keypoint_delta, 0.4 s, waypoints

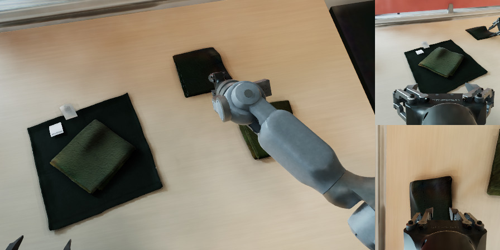R 73 966 590, -18 77 62, 22 64 -73, 35. L -299 837 133, 6 60 80, 100 -1 -7, 102. Camera 1003, 0 90 43, 100 0 0

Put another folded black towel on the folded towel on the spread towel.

R497519497506503497502498503
